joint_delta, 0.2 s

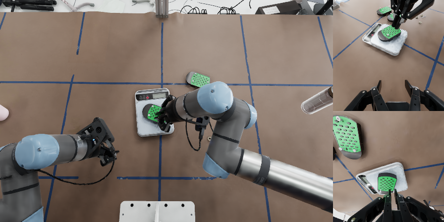R joints 28 -56 88 -50 109 183, 418 2 89, 12 50 -86, -98 21 -1, 13. L joints -18 -102 -109 -124 -92 -24, 319 175 55, 21 -31 -93, -82 -57 0, 71. Camera 192 -21 786, 33 -1 -94, 0 -100 1

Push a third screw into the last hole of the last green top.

R527511597156569154499
